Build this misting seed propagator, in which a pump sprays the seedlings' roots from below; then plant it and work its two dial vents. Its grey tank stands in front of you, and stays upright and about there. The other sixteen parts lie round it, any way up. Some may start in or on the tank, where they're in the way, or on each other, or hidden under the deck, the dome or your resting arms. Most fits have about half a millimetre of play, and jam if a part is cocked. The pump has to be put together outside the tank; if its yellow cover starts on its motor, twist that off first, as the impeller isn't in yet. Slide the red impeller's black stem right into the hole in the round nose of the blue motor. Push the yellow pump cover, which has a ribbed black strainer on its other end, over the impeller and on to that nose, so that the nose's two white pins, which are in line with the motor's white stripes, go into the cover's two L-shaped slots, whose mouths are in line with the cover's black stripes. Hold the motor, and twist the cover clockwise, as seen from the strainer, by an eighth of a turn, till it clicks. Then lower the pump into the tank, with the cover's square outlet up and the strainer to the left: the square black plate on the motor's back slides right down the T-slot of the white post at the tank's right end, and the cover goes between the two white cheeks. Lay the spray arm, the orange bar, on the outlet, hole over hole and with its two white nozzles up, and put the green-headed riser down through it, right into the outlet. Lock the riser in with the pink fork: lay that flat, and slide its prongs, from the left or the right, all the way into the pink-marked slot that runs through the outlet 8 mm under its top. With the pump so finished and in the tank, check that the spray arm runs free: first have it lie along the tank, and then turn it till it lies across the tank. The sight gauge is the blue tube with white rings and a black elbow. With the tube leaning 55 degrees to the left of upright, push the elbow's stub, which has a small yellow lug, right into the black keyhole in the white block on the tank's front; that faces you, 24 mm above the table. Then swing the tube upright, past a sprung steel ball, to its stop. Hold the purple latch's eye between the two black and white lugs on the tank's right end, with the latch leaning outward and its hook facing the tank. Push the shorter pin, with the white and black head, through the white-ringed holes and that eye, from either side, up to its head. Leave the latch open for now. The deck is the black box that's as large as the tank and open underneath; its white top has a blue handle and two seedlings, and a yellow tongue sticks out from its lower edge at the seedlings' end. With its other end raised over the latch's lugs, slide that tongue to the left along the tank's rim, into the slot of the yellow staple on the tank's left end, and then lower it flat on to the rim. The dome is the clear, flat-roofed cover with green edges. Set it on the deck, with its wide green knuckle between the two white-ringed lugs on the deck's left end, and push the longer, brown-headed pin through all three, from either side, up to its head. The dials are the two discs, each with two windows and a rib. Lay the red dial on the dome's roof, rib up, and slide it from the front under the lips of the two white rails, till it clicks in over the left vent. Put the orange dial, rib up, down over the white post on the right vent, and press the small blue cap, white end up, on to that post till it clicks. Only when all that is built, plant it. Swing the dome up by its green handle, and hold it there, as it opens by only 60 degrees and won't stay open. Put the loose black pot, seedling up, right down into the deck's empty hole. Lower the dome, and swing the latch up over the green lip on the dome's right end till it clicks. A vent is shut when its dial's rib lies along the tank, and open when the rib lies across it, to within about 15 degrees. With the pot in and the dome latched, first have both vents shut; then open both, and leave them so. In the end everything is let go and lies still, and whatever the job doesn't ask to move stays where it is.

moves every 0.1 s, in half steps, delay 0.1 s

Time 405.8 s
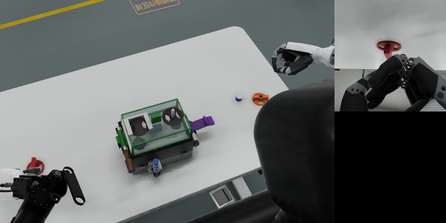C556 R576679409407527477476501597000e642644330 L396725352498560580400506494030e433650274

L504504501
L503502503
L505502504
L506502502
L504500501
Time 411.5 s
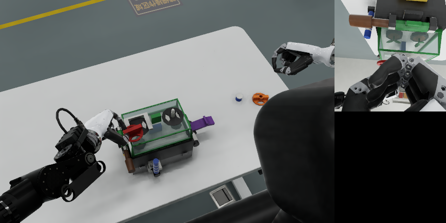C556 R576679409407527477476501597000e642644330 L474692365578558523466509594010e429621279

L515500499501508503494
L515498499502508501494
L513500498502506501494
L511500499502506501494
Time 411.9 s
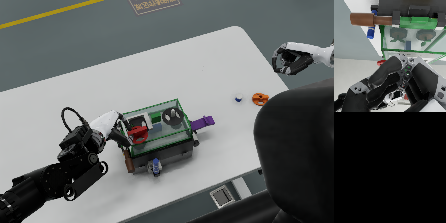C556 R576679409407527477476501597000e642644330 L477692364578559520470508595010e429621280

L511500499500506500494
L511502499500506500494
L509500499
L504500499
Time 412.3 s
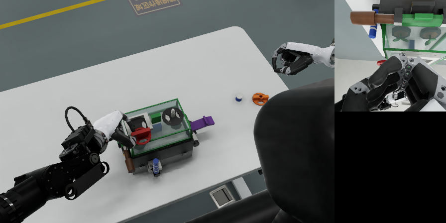C556 R576679409407527477476501597000e642644330 L479692364579559517474508596010e430621280

hold
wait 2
L499504502
L500508500
L502510501
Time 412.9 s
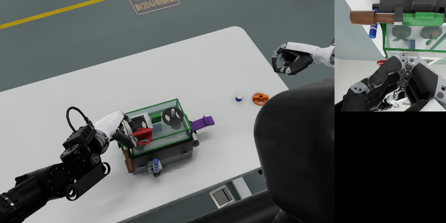C556 R576680409407527477476501597000e642644330 L480693364579559517474508596010e430621280

L502504501
hold
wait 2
L500504500
L500508500
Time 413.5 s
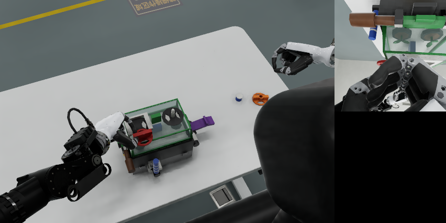C556 R576680409407527477476501597000e642644330 L480694364579559517474508596010e430622281

L500512500
L500512500
L500508500
hold
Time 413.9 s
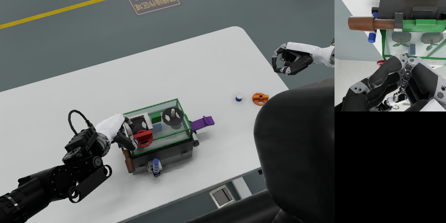C556 R576680409407527477476501597000e642644330 L480696363579559517474508596010e430623281

hold
hold
L499500504
L498500508
L497500510
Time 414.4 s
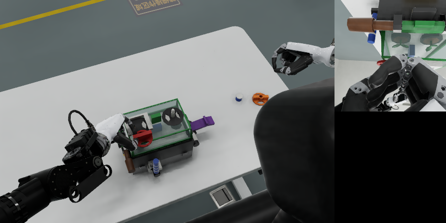C556 R576680409407527477476501597000e642644330 L479696364579559517474508596010e430623282

L497498510
L498498508
L497498510
L496500511
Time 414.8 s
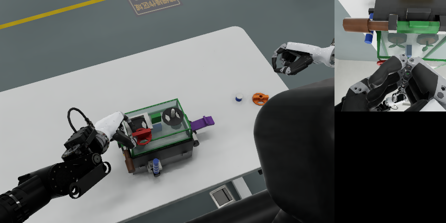C556 R576680409407527477476501597000e642644330 L479696366579559517474508596010e431624282

L496500511
L499498508
L498498508
L496500511
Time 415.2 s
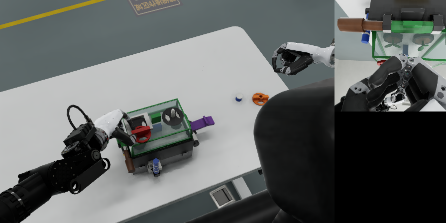C556 R576680409407527477476501597000e642644330 L478696368579559517474508596010e431624283

L496500511
L497498510
L497498510
L497498510
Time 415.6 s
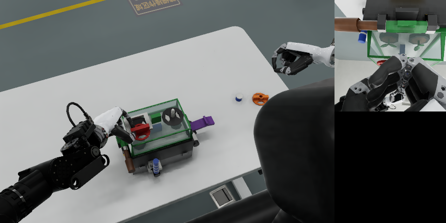C556 R576680409407527477476501597000e642644330 L478696369579559516474508596010e432624284

L496500511
L500500500
L500500500
hold
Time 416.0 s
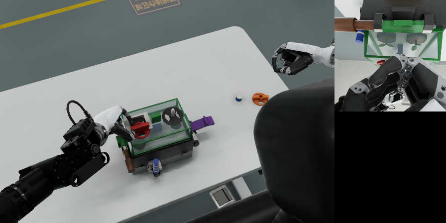C556 R576680409407527477476501597000e642644330 L478696370579559517474508596010e432624285

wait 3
L499498502
L499496502
L499500502
hold
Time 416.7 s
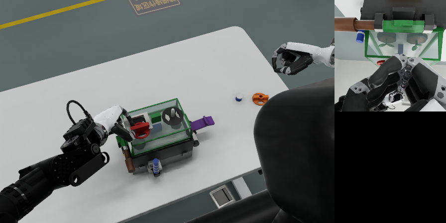C556 R576680409407527477476501597000e642644330 L478696370579559517474508596010e432624285

hold
L499498502
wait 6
L498500506
L497500510
L496500511
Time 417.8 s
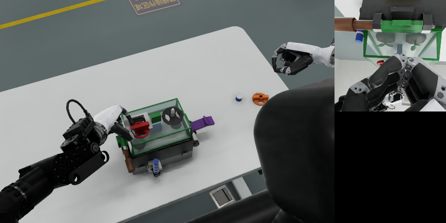C556 R576680409407527477476501597000e642644330 L477696371579559516474508596010e432624285

L500500500
L500500500
hold
hold
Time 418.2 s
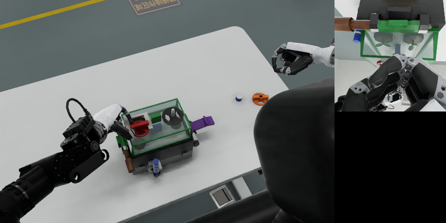C556 R576680409407527477476501597000e642644330 L477696372579559517474508596010e433625286

hold
hold
L499498502
L499496502
L499500502
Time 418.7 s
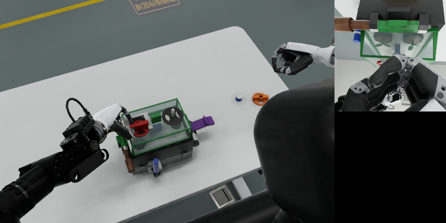C556 R576680409407527477476501597000e642644330 L477696372579559517474508596010e433625286

L499502502
L499500502
L500496500
L500498500
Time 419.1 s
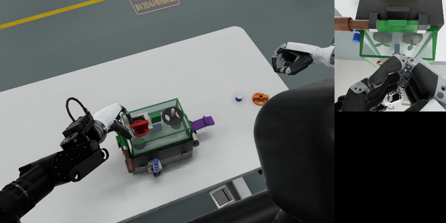C556 R576680409407527477476501597000e642644330 L477696372579559517474508596010e433625286

L499500502
hold
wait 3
L499500504
L498500508
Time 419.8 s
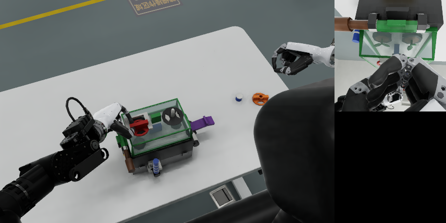C556 R576680409407527477476501597000e642644330 L477696373579559517474508596010e433625286

L498500506
L498500508
L497498510
L498498508
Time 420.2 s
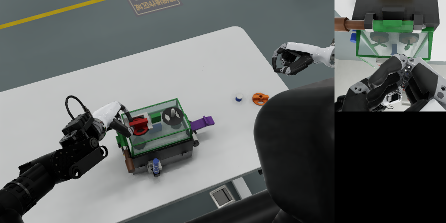C556 R576680409407527477476501597000e642644330 L476696374579559517474508596010e433625287

hold
hold
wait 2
L498500499500500500529
L496500499500500500529
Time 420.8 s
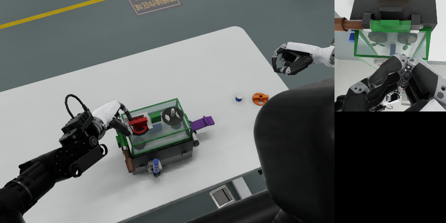C556 R576680409407527477476501597000e642644330 L476696374579559517474508596013e433625287

L496500499500500500519
L497502497500500500505
L497462497
L497424497
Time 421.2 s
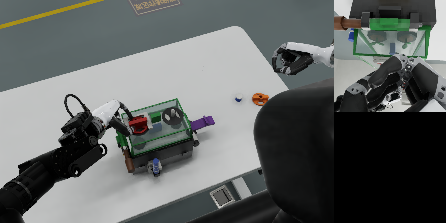C556 R576680409407527477476501597000e642644330 L476694374580558516474509596030e433624286

L495438503
L496478501
L497502495
L499504497
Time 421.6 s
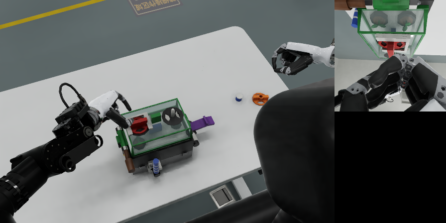C556 R576680409407527477476501597000e641644331 L476685375579558517474507596030e432620284

L499504497
L499504497
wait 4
R501528509502502494500 L474498483502498492500
R502556520504506489500 L449496469506496483500
R501566521504506489500 L429496465506492481500
R501564521504506489534 L428496464506490483500
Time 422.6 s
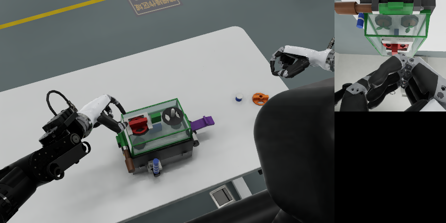C556 R577687412408533479478500598000e640646332 L470685371584552519474507596030e429620279

R501566523502506488534 L428494464507490483500
R499564523502506488522 L431494465507490485500
R499564523504508489506 L429496465506488487500
R501566523504508489500 L429494465506488487500
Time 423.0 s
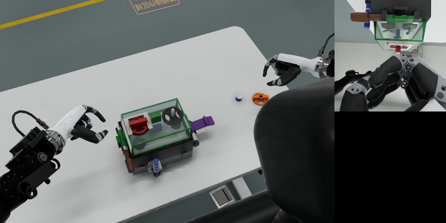C556 R577701417411542485483499599029e635652334 L457683363588539527469505595030e425621267

R501566521501506490500 L431496465506488489500
R499564523501506490500 L431496465506486494500
R499566523504508489500 L430496463506486494500
R499564523504508489500 L432494463506486494500e496504455
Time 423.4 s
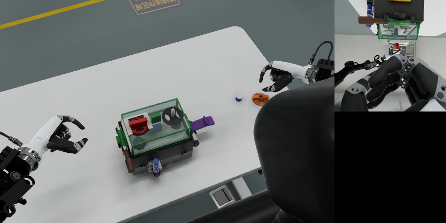C556 R578715422414550491488498599029e630658337 L444682356588532535462503592030e423621258

R500566521502506488500 L432496463503486497500e498504455
R499566523504506489500 L431502459501486498500
R498560520503506490500 L436502463503488499500
R498538512500504494500 L459498478503492499500
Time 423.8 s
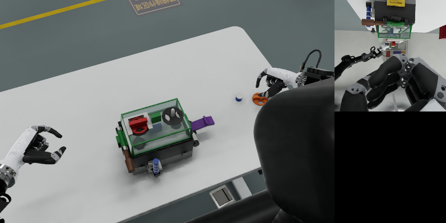C556 R578728426418557496493497600029e623662340 L432681349586528543454501589030e423621251

R499514504 L466500481500492500500
R499500502 L468496481500494500500
L468496483502494501500
L473498487502494501500
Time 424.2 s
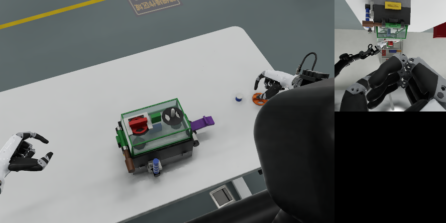C556 R578729427418558496493497600029e621663341 L426680346584528547451501587030e423620248

L478500489
L480498489500496500500
L484498491
L486500491
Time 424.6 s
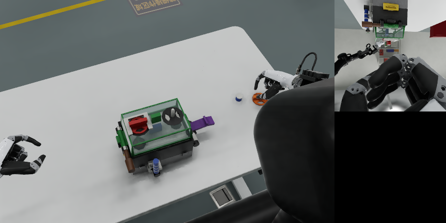C556 R578729427418558496493497600029e621663341 L423680344583527549449501586030e423619247

L487500494502496501500
L487498494
L490498493
L493500496
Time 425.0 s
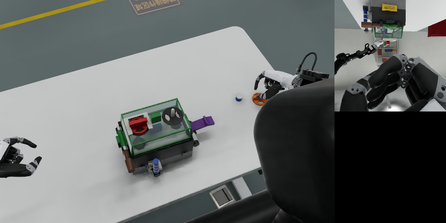C556 R578729427419558496493497600029e621663341 L421680343582527550448500585030e423619246

L494500498
hold
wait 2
R500514500
R500522500
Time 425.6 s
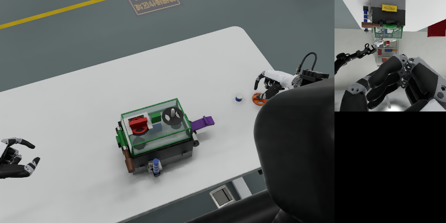C556 R578730427419558496493497600029e620663341 L420680343582527551447500585030e423619246

R501526498
R500520500
R500518500
R498516499
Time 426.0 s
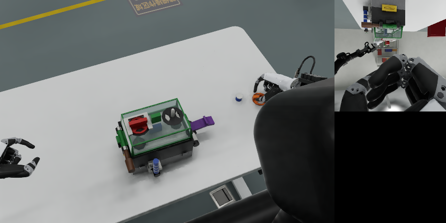C556 R578734427419558496493497600029e617665342 L420680343582527551447500585030e423619246

R498516499
R498514499
R499510497500500500468
R497506497500500500468
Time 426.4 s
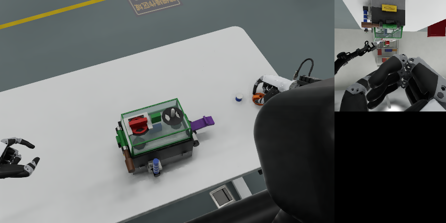C556 R578736427419558496493497600011e616665342 L420680343582527551447500585030e423619246

R497504497500500500491
R499504497500500500494
R499504497500500500494
R499504496500500500494
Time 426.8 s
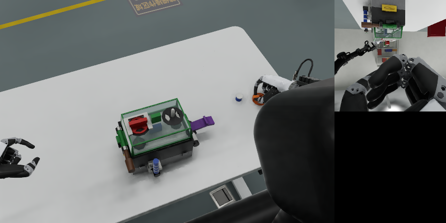C556 R578736427419558497493496600010e615666342 L420680343582527551447500585030e423619246

R499504496
R501504498
hold
hold
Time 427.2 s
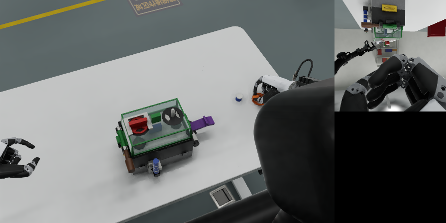C556 R577736427419558497493496600010e616666342 L420680343582527551447500585030e423619246

R501502496
R501502496
R501502498
hold
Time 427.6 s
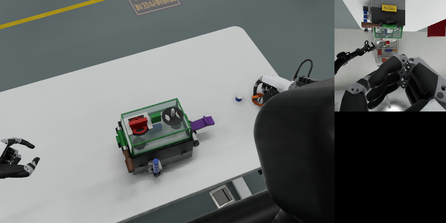C556 R577737427419558497493496600010e616666342 L420680343582527551447500585030e423619246

hold
R494458494
R487412489498498499494
R462390481502492501494
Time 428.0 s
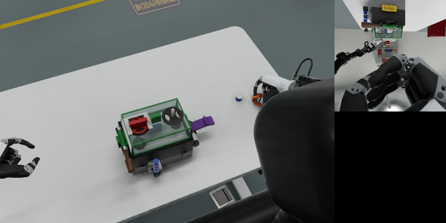C556 R576730425419558496493498600010e620664340 L420680343582527551447500585030e423619246

R440402470504488501494
R425414459504486501494
R425416459502486501494
R430434463502486501494
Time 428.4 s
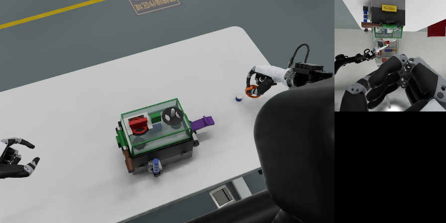C556 R563713418420559489485498599010e627660338 L420680343582527551447500585030e423619246

R436446469504488501494
R441456468501490503494
R458466480501494503494
R458470480503494503494
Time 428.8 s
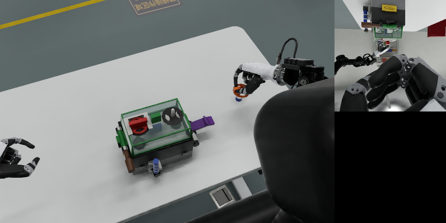C556 R553705412420558484479498598010e627659339 L420680343582527551447500585030e423619246

R448468473502490501494
R434462464501488503494
R455472477501492503494
R455472475502492501494
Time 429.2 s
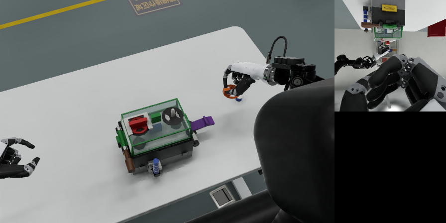C556 R543700407421558480473497596010e624659341 L420680343582527551447500585030e423619246

R448468471502492501494
R434460464501488503494
R457474478501492503494
R455472477503492503494
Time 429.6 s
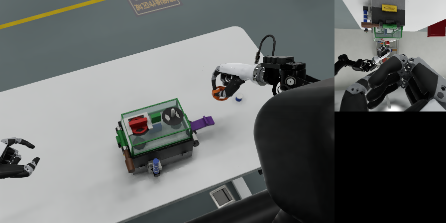C556 R534695401423558475468498595010e620660343 L420680343582527551447500585030e423619246

R448470471502492501494
R434462462501488503494
R457472476501492503494
R455476475502492501494
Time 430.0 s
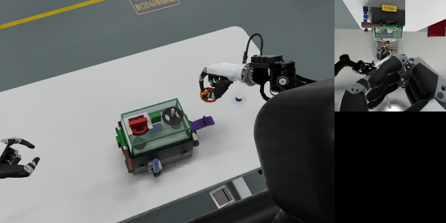C556 R525691396424558471463497593010e615660346 L420680343582527551447500585030e423619246

R447478470502492501494
R431472459501488503494
R456480473501492503494e479482519
R457486476501492503494
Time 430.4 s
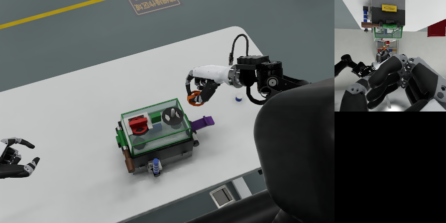C556 R514688390426558467458497591010e609659349 L420680343582527551447500585030e423619246

R455494475502492501494
R452494474502492501494e478468522
R462494479502494501494e483470520
R471494484
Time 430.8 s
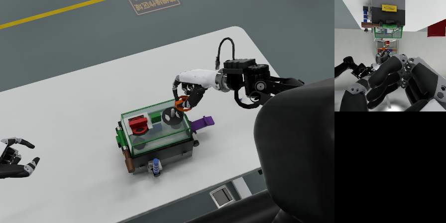C556 R506688385428559464453497588010e606655352 L420680343582527551447500585030e423619246

R482494490
R485494493500496500494
R485496493
R484496491
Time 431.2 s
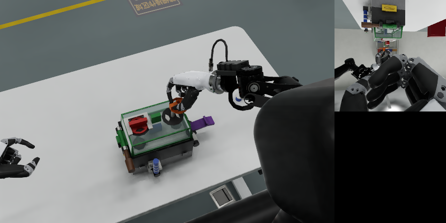C556 R503688383428559462452497587010e603652354 L420680343582527551447500585030e423619246

R484498491501498503494
R485496493
R485496493499498502494e493478508
R487496494e496470511
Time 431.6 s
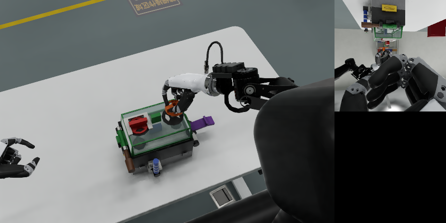C556 R500688381429558461450498587010e602651355 L420680343582527551447500585031e423619246

R496494501
R499494502
R499494502
R500496500
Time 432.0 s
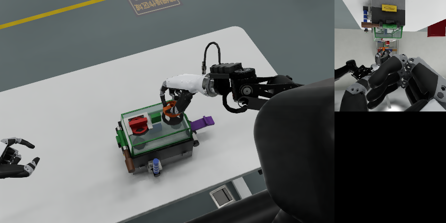C556 R500688381429558461450497587010e601648356 L420680343582527551447500585031e423619246

R500496500
R498496499
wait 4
R502502501502500501494
R502504501504504501494
R504506501
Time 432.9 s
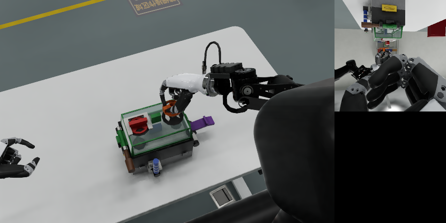C556 R500687381428558463451495587010e602648356 L420680343582527551447500585031e423619246

R504506499e504490501
R502504501e503490503
hold
R501504503
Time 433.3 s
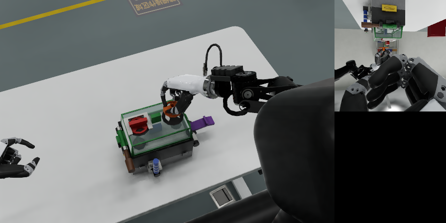C556 R500688381427558463452495588010e602647356 L420680343582527551447500585031e423619246

R501508503
R502510501
R502512501e503482505
R500512500e502478507
